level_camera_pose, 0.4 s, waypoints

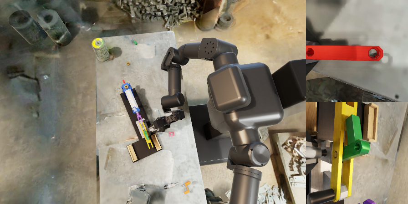R -5 1166 201, -67 70 -24, -41 -8 91, 18. L 56 1203 -289, 0 100 0, 42 0 -91, 18. Camera 1220, 0 95 31, 100 0 0
R499791300433570476459492591018 L514801178500600500542500409018

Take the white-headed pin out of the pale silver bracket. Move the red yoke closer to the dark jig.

R509792305434571476459492591000 L514801178500600500542500409000
